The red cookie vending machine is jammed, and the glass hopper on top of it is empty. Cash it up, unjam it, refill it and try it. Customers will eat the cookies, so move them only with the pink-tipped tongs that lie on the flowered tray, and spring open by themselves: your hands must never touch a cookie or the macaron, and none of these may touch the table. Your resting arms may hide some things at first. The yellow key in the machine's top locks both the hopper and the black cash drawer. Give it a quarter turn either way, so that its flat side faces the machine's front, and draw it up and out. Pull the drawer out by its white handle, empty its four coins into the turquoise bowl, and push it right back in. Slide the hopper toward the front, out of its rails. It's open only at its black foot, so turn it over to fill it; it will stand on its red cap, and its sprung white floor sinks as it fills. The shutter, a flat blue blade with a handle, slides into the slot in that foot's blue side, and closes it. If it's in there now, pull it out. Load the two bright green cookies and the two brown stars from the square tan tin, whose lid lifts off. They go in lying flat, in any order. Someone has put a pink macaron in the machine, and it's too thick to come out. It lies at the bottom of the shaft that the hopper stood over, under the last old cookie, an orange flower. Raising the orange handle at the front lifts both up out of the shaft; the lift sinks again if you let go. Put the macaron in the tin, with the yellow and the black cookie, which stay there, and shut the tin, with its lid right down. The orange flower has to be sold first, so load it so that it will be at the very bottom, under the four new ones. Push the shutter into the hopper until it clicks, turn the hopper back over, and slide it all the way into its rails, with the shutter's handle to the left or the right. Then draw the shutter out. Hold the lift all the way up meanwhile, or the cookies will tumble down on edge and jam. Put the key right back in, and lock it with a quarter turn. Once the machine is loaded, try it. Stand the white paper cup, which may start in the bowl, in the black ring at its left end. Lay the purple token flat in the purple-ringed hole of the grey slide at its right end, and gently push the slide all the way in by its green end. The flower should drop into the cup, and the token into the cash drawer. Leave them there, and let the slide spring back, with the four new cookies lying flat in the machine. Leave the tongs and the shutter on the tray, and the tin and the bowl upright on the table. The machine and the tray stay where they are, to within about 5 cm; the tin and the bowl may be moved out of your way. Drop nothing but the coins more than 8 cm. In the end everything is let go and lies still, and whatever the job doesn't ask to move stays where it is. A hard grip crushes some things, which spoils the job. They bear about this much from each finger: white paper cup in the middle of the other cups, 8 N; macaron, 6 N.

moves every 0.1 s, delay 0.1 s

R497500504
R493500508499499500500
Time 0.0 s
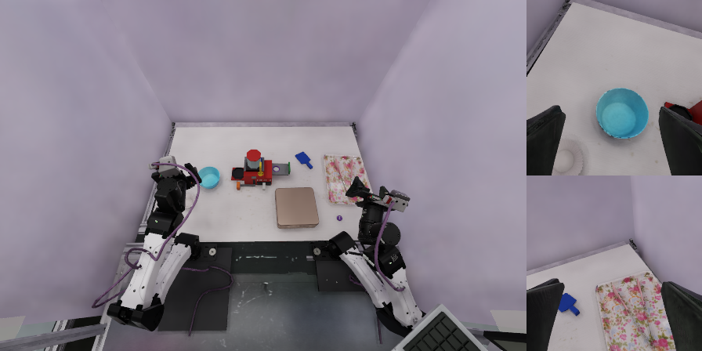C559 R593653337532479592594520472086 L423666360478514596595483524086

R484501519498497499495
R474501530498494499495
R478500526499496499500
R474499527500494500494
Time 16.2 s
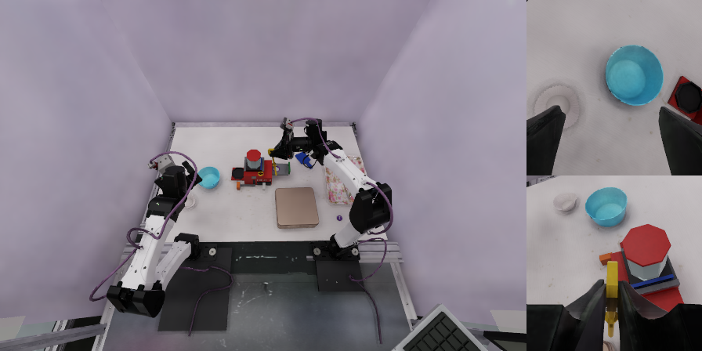C559 R511673382407531520528524593008 L419683359466554577579472554086

R542517499487518481493 L497523491483485481500
R542520498487518481493 L498522491483485481500
R542522498487518481493 L499522492483485481500
R543524498488518481493 L500521492483485481500
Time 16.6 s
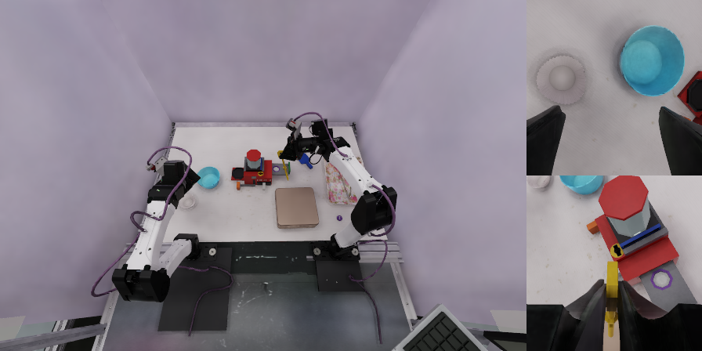C559 R522679381418549529547531582008 L417691358466572560566472570086

R543523498488518481493 L500521492483485482500
R543522498488518481493 L500521491483486482500
R543521498488518481493 L500519491483486482500
R543522499487518481493 L499519492483485482500
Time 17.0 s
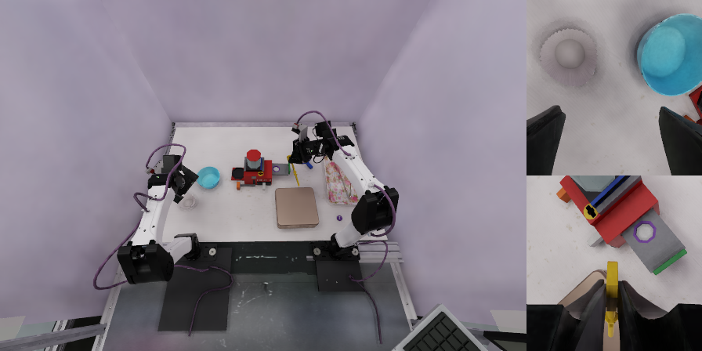C559 R533685380432565534565531570008 L414700357472587541551477583086

R543525499486518481493 L500520492482485482500
R544527499485518481493 L500520491482485482500
R544531499484519481493 L501520491482485482500
R544534499483519481493 L500518491483486483500
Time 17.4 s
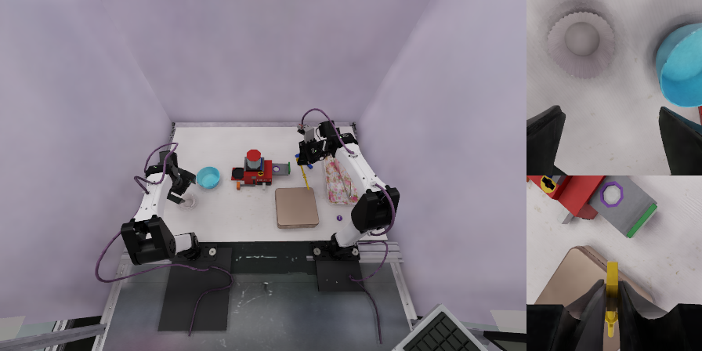C559 R544691380449579535579527555008 L412708356482596521535486593086

R543534499484519481493 L501517492483486484500
R542536500485518482493 L501512492486488486500
R542539500485518482493 L501509493488490488500
R533531500489514486493 L502503493491493491500
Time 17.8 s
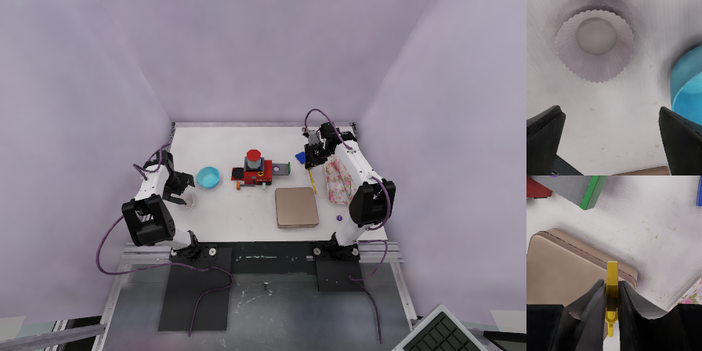C559 R555699380467589531591520537008 L410715355492600506523496597086

R531534499489513486493 L503500494493495494500
R531538498489513486493 L503498494494496495500
R529539496489512487493 L502498494495496496500
R531547495487513487493 L502497494495497497500
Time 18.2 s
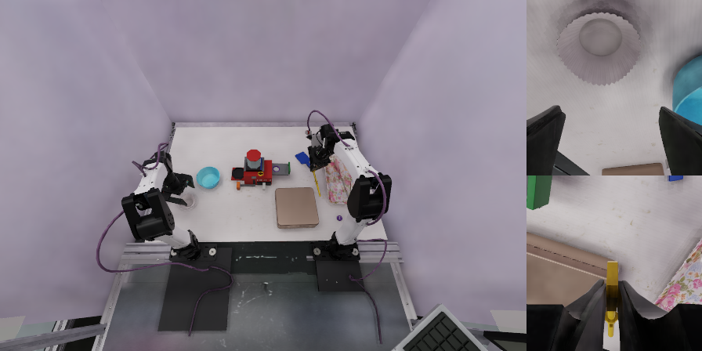C559 R562707380480594526596513525008 L410717355496600503520498598086

R531549495488513487493 L502497494496497498500
R529546497490512488493 L502496495496498498500
R526546497490510489493 L502496495497498498500
R522541497491508490493 L502496495496498498500
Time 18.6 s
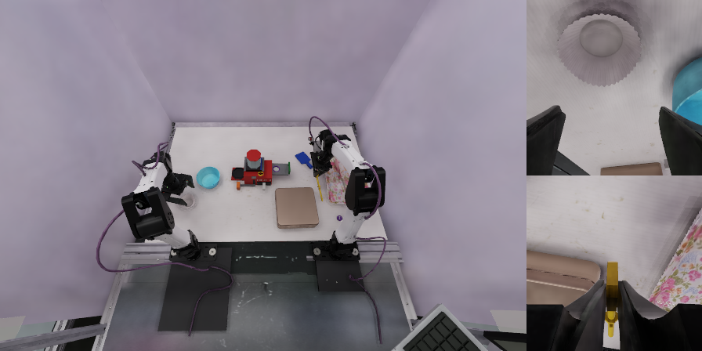C559 R568718379491598517599507514008 L410717355496600502520499598086

R518534497493506492493 L502497495497498498500
R513531495494504494493 L502498495497498499500
R510528495494502495493 L501499496
R508524495495501496493 L500500498
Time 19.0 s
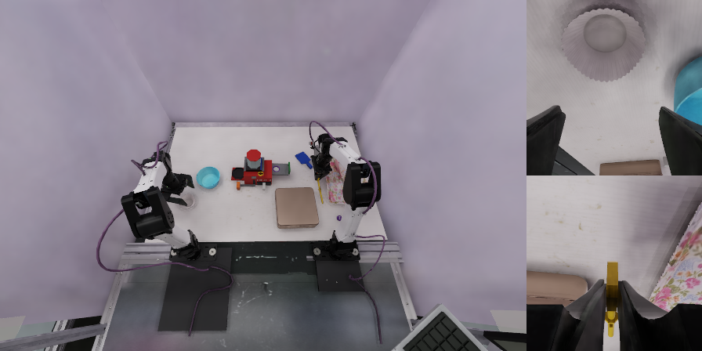C559 R570725379495599513599504509008 L411716354497600499518501598086

R508524494495501496493
R507521493495501497493
R507520493495501497493
R507521493495501497493
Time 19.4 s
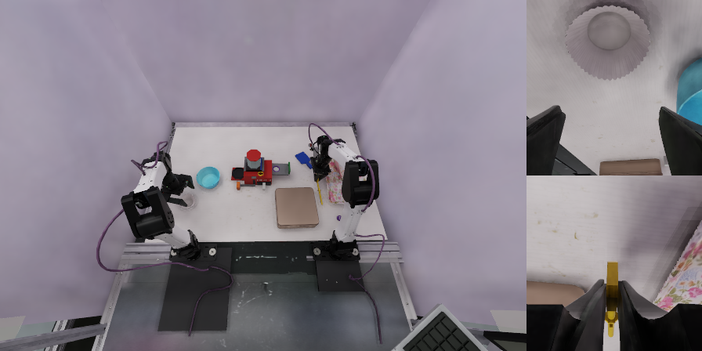C559 R570728380495599512599504509008 L411716354498600498518502598086

R507519493495501497493
R507518492495501497493
R507518491495501497493
R508516491495501497514
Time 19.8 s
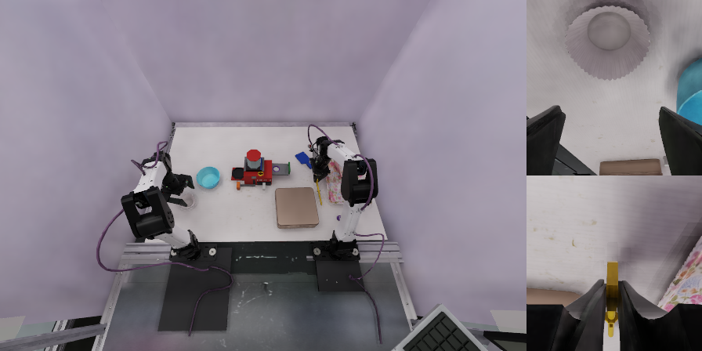C559 R570731380495599511599504509008 L411716354498600498518502598086

R508515490495501497506
R507513491495501497518
R507512491495500497509
R507512491495500497509
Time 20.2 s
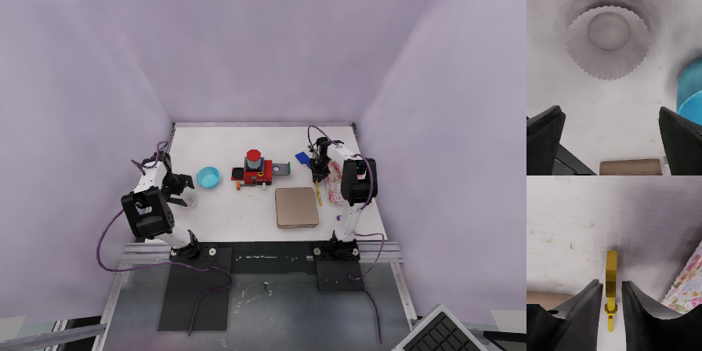C559 R571731380495599510600504509025 L411716354498600498518502598086

R507512491495500497500
R507510491496500497500
R505507493497500497500
R503502497
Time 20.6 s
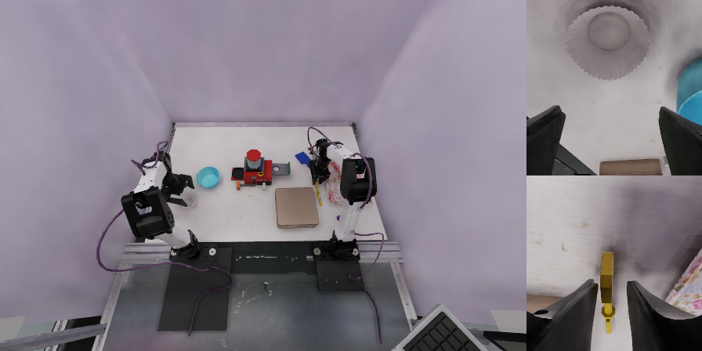C559 R572734377497600506600502508025 L411716354498600498518502598086

hold
hold
hold
hold
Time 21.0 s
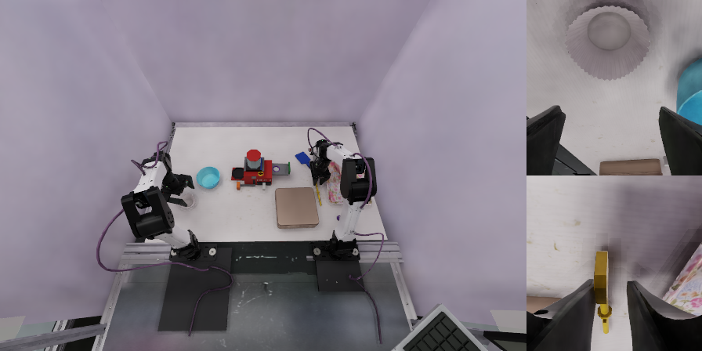C559 R573734377499600506600501508025 L411716354498600498518502598086

hold
R499499500500500500509 L496504502501501501500
R499499500500500500509 L491507504502501503500
R500492499500500500507 L484515506503501505500
R500485498 L479522506503501507500
R499472498501499501500 L481528503502502507500
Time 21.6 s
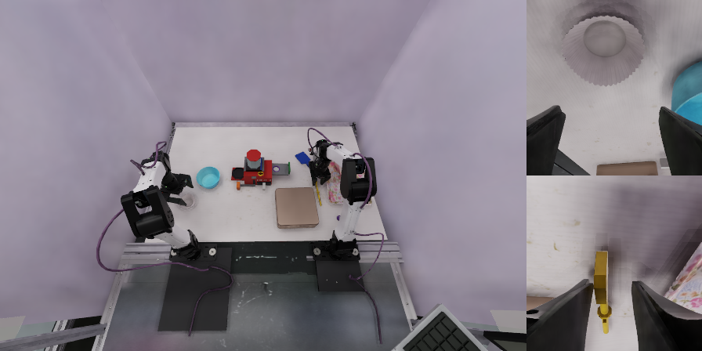C559 R573734377499600506600501508034 L407718356496600502516499599086

R497458500503499502500 L486531498500502506500
R493447503509497504500 L493529496499502504495
R489440504515495507500 L496527496499502503495
R482441501520491510500 L497522496499502502495
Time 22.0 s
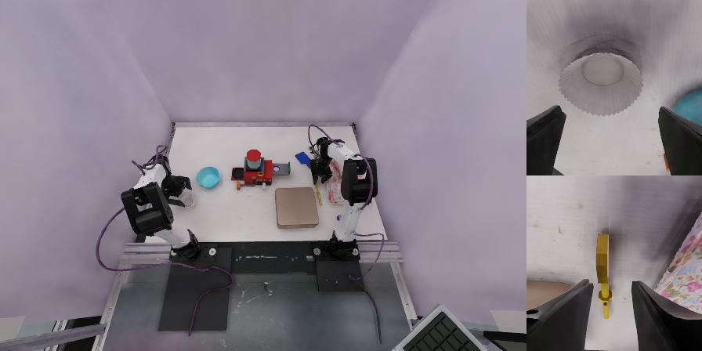C559 R573726377498600509600501509034 L405725356493600502516500599083

R478447498522489512500 L498519495499502502495
R473460492522486514500 L498516495499502502495
R468469492523485514500 L499515494499502502495
R465474495525484515500 L500514493498502501495
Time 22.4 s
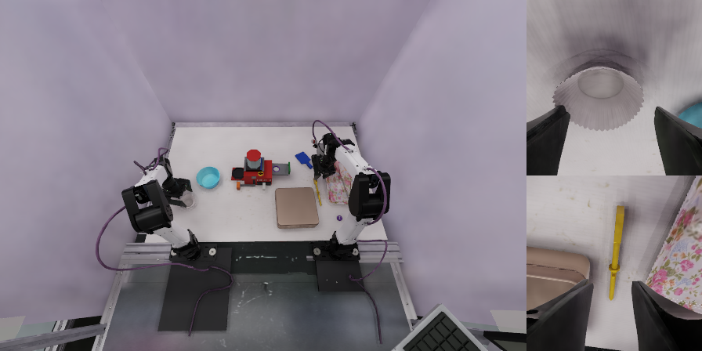C559 R569714374488596526598507518034 L405728357493600502516499599077

R463475498527483516500 L500514492498502501495
R464476501528483516500 L500511492498502501495
R464477502529483516500 L500510492498502501495
R463478501529482516500 L500508493498502501495
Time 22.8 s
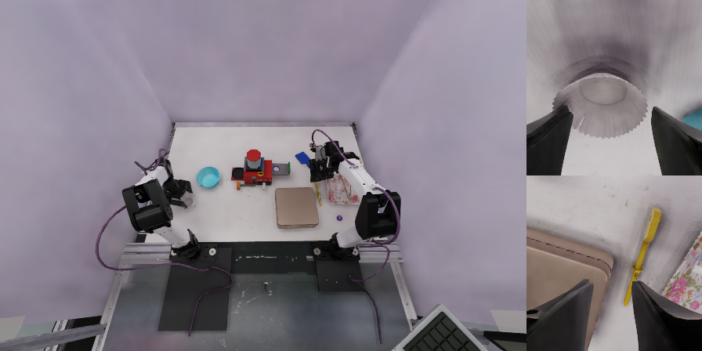C559 R562712370474587541594513531034 L405730356493600502516499599071

R462477501529482517500 L500508493498502501495
R462476501530482517500 L500508492498501501495
R462474501530482517500 L500507492498501501495
R462473500530482517500 L500506493498501501495
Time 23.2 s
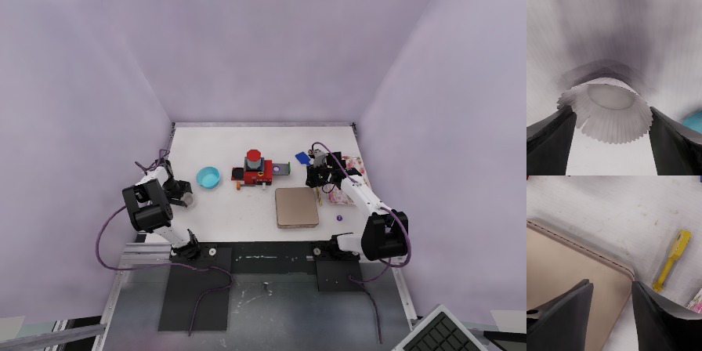C559 R555711367459574554588516546034 L405731355493600501517500599065

R462472499531482517500 L499503496499501501495
R463473499531482516500 L499501499500501501495
R463474497530482516500 L500500499500501501495
R465475498529482515500 L500500499500500500495
